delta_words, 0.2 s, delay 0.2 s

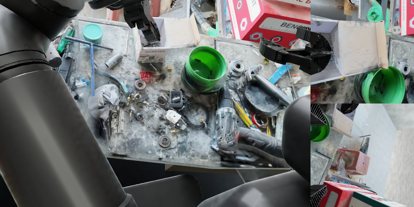R 381 460 392, -30 57 76, 92 -2 38, 105. L 118 639 482, 52 86 3, 6 0 -100, 5. Camera 702, 17 91 38, 98 -18 0

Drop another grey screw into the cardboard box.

L right 2 down 9 away 2 tipaway 0 close 5
